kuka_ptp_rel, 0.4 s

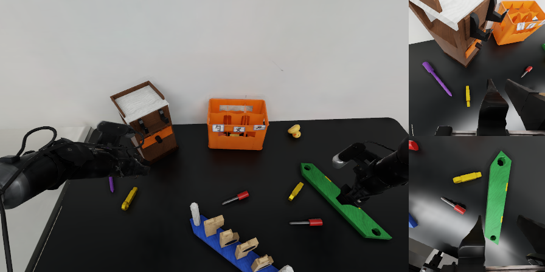R joints -10 95 -44 12 34 -52, 284 -325 85, 14 10 -99, 52 -85 -1, 68. L joints -2 84 -42 -44 24 51, 337 220 169, 50 -30 -81, -39 -92 10, 28. Camera 27 36 628, 65 3 -76, -1 -100 -4

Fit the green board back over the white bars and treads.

R: PTP_REL {A1 -0.27, A2 3.87, A3 0.25, A4 1.12, A5 -4.03, A6 -1.30}
R: GRIP(68.1)
L: PTP_REL {A1 3.69, A2 -4.10, A3 -0.30, A4 -0.22, A5 11.31, A6 16.45}
L: GRIP(28.5)
